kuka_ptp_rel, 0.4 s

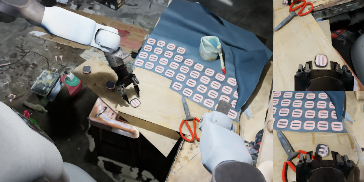R joints 48 44 -113 85 123 -19 13, 626 -300 24, 49 11 -87, 21 -98 0, 58. L joints 142 60 -83 -78 -58 9 45, 507 32 26, -7 -49 -87, -99 14 0, 57. Camera 74 -363 963, 42 37 -83, 66 -75 0

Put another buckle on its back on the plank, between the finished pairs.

R: PTP_REL {A1 -1.17, A2 0.90, A3 -0.02, A4 -1.78, A5 -0.84, A6 0.07, A7 -1.67}
L: PTP_REL {A1 0.93, A2 0.69, A3 -0.05, A4 0.54, A5 0.02, A6 -0.11, A7 -0.66}
L: GRIP(57.4)
